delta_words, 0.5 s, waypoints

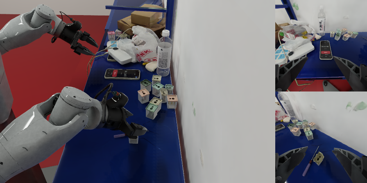R -7 554 549, 65 61 46, 57 0 -82, 79. L -202 529 997, 82 58 -2, -4 3 -100, 79. Camera 645, 0 61 79, 100 0 0

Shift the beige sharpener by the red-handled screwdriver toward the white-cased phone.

R left 3 down 4 tipnear 1 tipleft 1 close 3
